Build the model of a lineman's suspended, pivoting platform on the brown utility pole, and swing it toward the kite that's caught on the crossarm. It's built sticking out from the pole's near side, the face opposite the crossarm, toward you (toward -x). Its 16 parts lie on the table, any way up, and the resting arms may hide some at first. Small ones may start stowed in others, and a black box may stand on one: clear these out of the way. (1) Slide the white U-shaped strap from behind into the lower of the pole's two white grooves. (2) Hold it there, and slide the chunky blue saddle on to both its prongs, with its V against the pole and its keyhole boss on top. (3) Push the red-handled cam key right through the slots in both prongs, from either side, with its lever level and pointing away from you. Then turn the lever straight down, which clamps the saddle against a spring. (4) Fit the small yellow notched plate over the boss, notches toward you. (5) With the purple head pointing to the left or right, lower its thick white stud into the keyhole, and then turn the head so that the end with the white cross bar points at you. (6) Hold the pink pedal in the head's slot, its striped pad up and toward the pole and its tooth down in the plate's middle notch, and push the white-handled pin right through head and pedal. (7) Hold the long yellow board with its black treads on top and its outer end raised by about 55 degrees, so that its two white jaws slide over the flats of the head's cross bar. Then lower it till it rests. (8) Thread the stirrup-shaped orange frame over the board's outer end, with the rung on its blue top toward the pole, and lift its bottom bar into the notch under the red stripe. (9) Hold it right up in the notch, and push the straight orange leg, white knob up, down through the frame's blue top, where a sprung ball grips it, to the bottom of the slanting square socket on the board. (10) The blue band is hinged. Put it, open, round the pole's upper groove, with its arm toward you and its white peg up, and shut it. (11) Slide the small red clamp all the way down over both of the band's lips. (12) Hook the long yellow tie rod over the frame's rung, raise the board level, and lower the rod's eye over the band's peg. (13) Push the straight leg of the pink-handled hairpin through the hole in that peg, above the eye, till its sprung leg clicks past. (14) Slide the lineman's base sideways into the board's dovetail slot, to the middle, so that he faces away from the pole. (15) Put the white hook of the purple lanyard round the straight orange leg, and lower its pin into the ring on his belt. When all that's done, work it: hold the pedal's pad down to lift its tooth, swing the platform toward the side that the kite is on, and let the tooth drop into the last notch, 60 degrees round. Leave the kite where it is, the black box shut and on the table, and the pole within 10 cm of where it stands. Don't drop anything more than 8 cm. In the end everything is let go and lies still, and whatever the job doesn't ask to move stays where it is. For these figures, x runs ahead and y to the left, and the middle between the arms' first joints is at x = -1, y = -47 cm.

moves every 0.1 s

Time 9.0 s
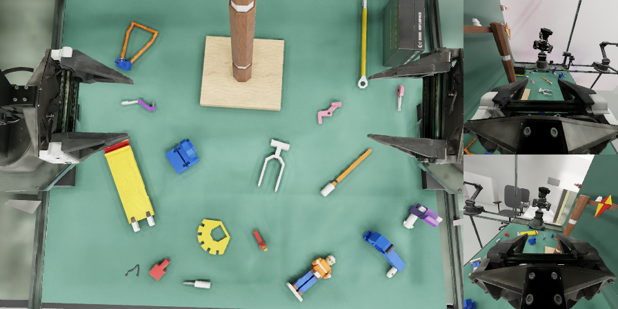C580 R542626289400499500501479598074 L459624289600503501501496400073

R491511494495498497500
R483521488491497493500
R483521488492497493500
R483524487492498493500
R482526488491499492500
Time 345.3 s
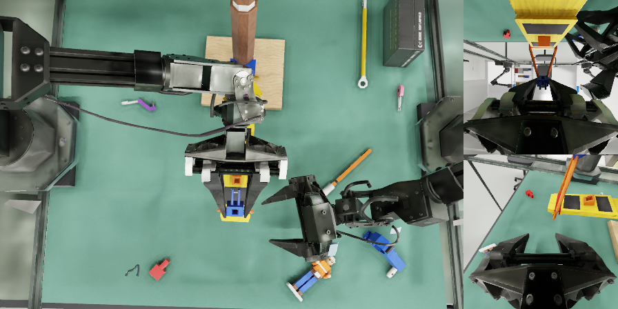C580 R510688250416553488482494598069 L496655254496553416600501497026

L502497506
L502497504
L502498502
L502498501
L502498501
L502499501
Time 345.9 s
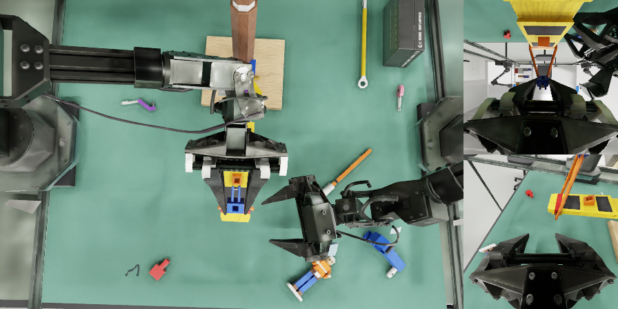C580 R510688250416553488482494598069 L496654255497553416600501497026

L502499501
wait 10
L499499499
L499498499
L500496500
L500494500499500500490
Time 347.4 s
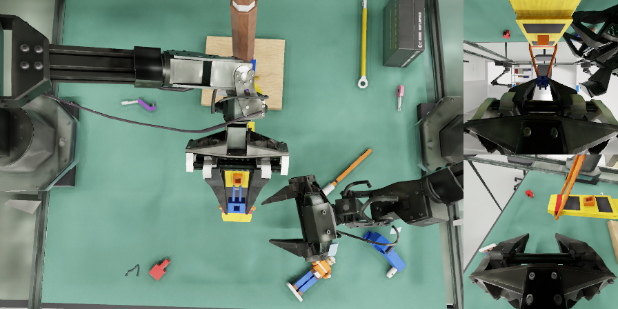C580 R510688250416553488482494598069 L496653255497554416600500497026

L500493501
L500492500498500499490
L500491500
L500490499497500499490
L499490499
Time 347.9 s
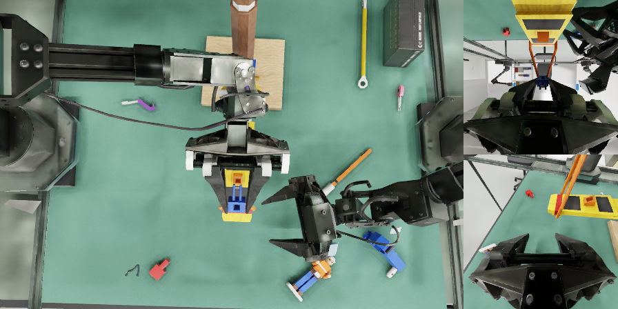C580 R510688250416553488482494598069 L496652256497552414600500496026

L500490500
L500490500498500499490
L500488500
L500491500
L499493499
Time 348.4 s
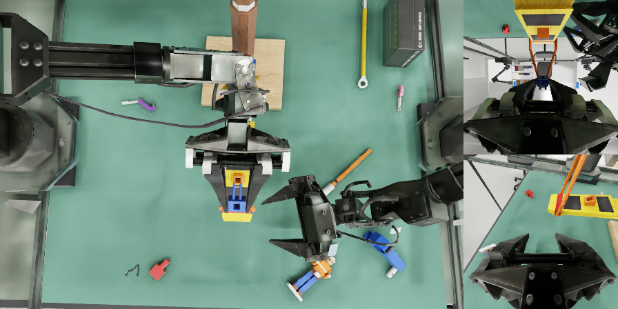C580 R510688250416553488482494598069 L497650256497550414600500496026

L499494499
L500494499
L499494499
L500495500
L500495500
L499498499
hold
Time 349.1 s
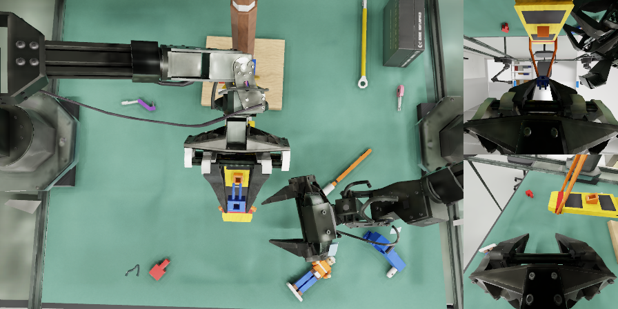C580 R510688250416553488482494598069 L496649256497550413600499496026

hold
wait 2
R501504492499496495500
R502509484499492490500
R502510479500489486500
R503510479501488484500
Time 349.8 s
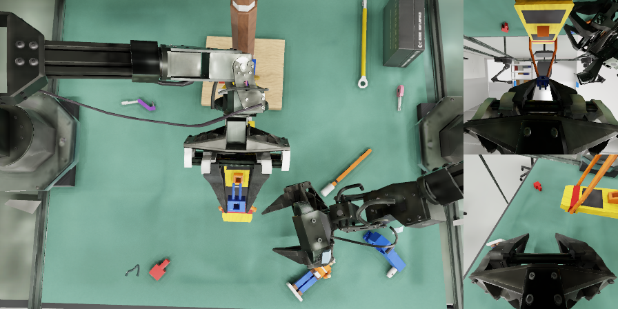C580 R511691244425563480471497596069 L496649256497550413600499497026

R507509482502488484500
R510507485502489485500
R512506490503490486500
R510503492503491487500
R505501495504491488500
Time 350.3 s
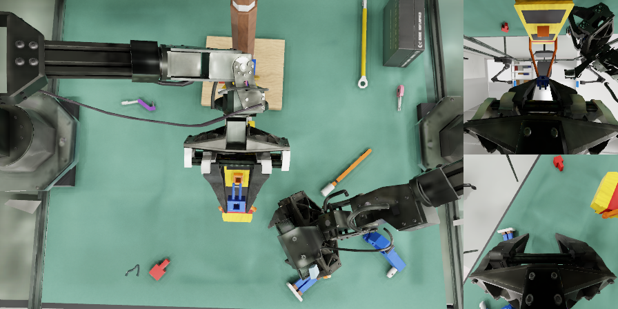C580 R516695239445579472456501590069 L496649256497550413600499497026

R502499498504492489500
R503499500505493489500
R506501501505493488500
R508502503506493488500
R509503505506494487500
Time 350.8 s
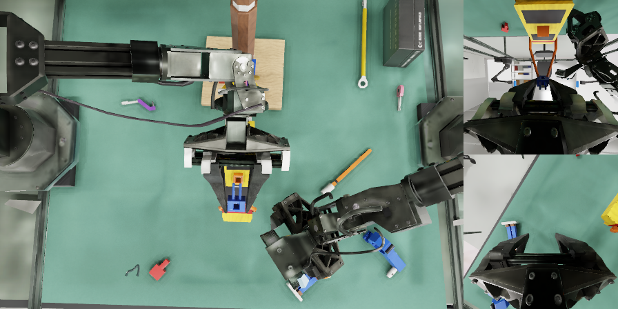C580 R519695239463589473446503584069 L496649256497550413600499497026

R511503507508494487500
R512503508508494486500
R513503512510494484500
R515503515511494482500
R516502517513495481500
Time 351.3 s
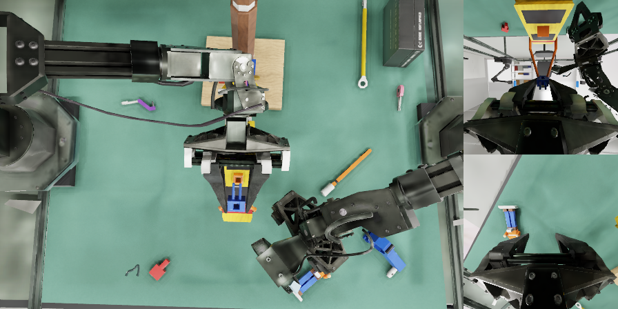C580 R525695243486598484438504578069 L496649256497550413600499497026

R516501518514496481500
R517500518515496482500
R517500519515496482500
R516498518515497482467
R516497519516497482467
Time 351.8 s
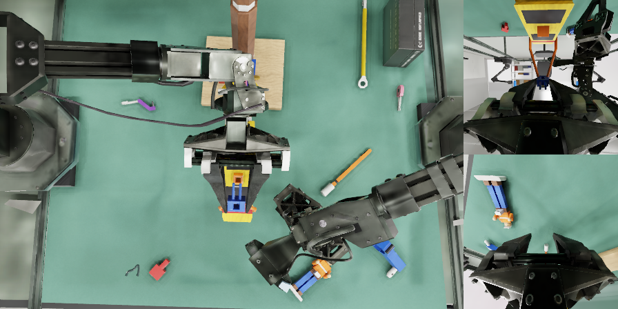C580 R532694252513599506434504575048 L496649256497550413600499497026

R515494518516498482480
R513493515515498484500
R509495509511499489500
R509494509511499489500
R509491510512499488500
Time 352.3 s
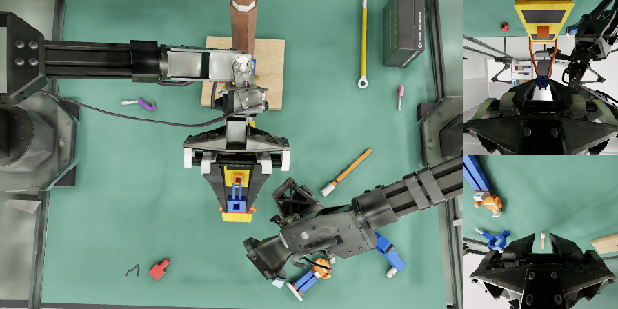C580 R536692259531592525433502575036 L496649256497550413600499497026

R509490510512500489500
R508491508511500490500
R505494504507500494500
R503497500503499497500
R502499497
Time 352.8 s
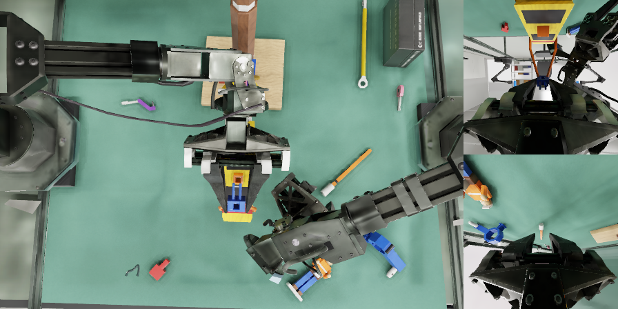C580 R538689263539585535434500575036 L496649256497550413600499497026

R502500497
R502500497
R502499498
R502500498
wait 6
R503508504500501499500
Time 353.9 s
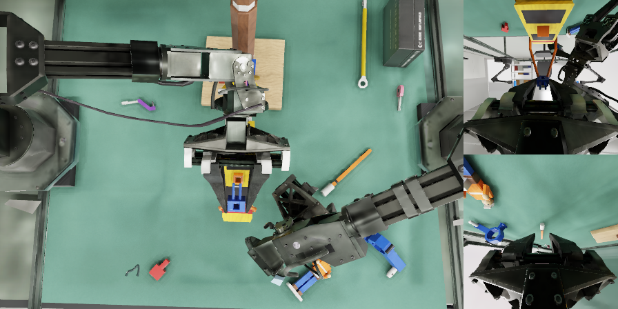C580 R538689262540585536433500574036 L496649256497550413600499497026

R506515507
R507516509501502499500
R509516509
R509515510
R508513510
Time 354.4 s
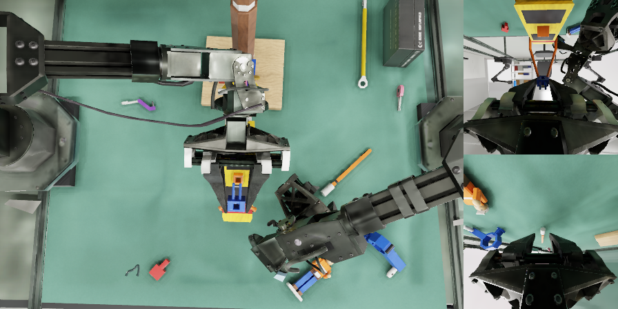C580 R540695263540585535433500574036 L496649256497550413600499497026

R507511511
R507510510
R507509510
R507509509
R507509509
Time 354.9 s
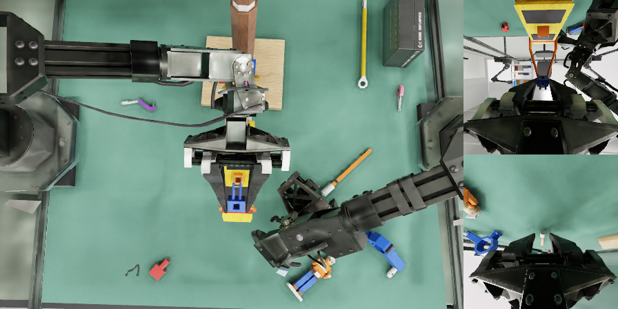C580 R542698265540585535433500575036 L496649256497550413600499497026

R506507508
R505505507500502499492
R504503507500502499492
R504502507501502499495
R504502506
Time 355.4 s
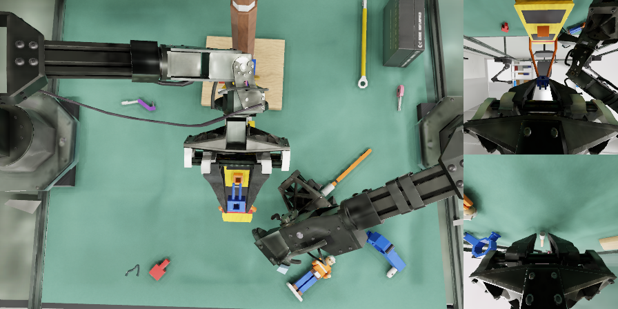C580 R542699265540585535434500575028 L496649256497550413600499497026

R504502506
R504502505
R502501503
hold
hold
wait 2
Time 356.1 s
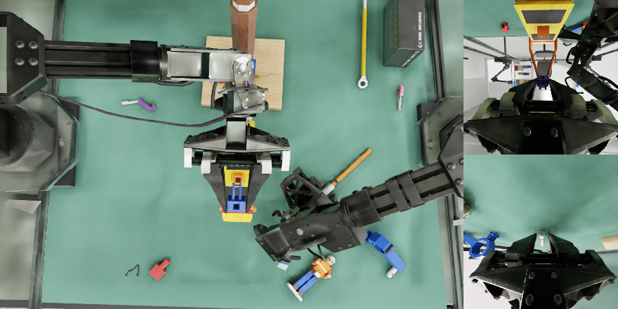C580 R543700267541584535435500576028 L496649256497550413600499497026

R500500500500500500477
R500500500500500500477
R500500501500499500489
R500500500500500500493
R500500500500500500493
R500500500500500500493
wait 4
R500489499
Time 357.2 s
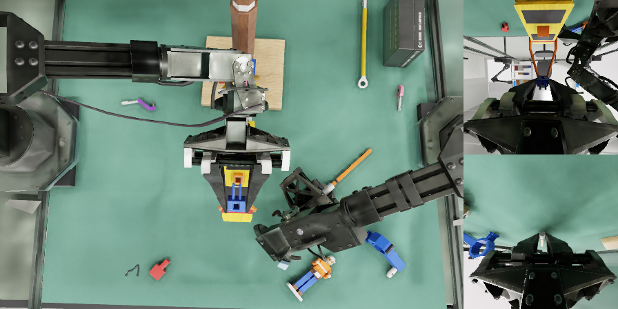C580 R543700267541584535435500576013 L496649256497550413600499497026

R499478498
R498471492498500502490
R495468486495500504490
R492466472491501507490
R491465460488501509490
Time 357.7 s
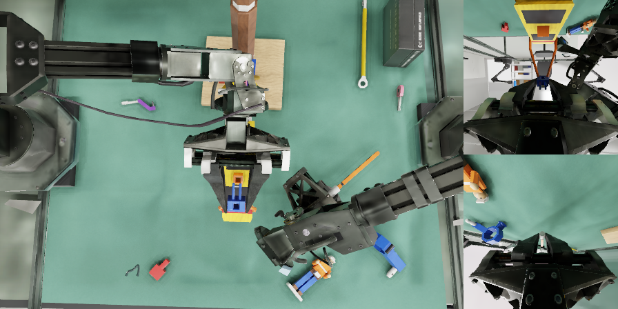C580 R543690263541586530437503577013 L496649256497550413600499497026

R490461449485501510490
R489457443483501511490
R485453444482500512490
R479450446481500513490
R471448454482498513490
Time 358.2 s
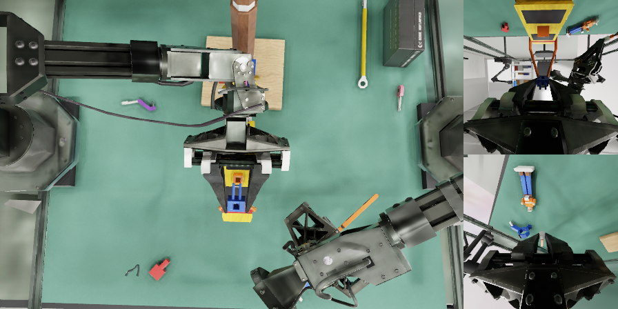C580 R538674242529595509437512577013 L496649256497550413600499497026

R466446460483498514490
R461444466484496515490
R458444470485495515490
R456444477486494516490
R454447483488494516490
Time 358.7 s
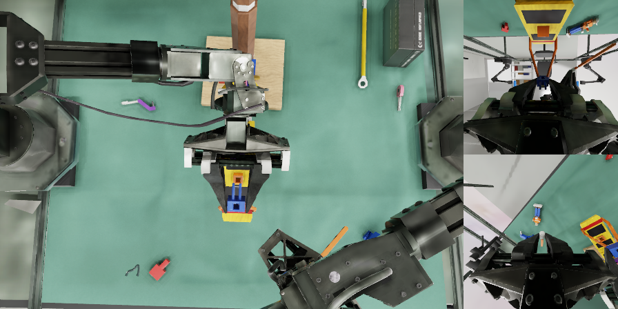C580 R521652229509599490429514569013 L496649256497550413600499497026

R453447490489495517490
R454446494490495517490
R456444498491494519490
R458443502492494520490
R461441506493495522490
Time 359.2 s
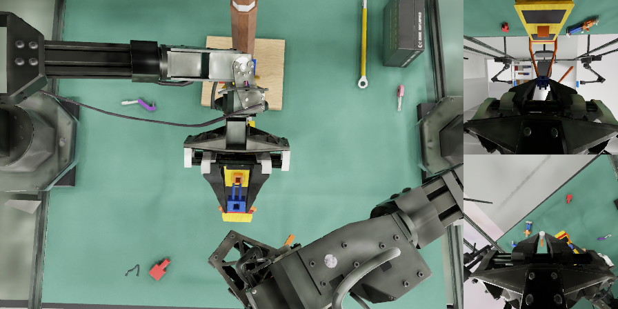C580 R502631228486596477421503562013 L496649256497550413600499497026

R466441509494495523490
R472447512495496523490
R476451514496497523490
R486466513498499521490
R495472514499500520490
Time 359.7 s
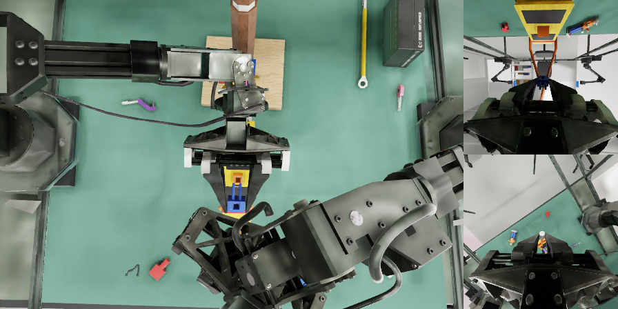C580 R491616234461588473420482558013 L496649256497550413600499497026

R503481511500500516490
R506490508500500510490
R506495505500500507490
R506496503500500506490
R506494502500500506490
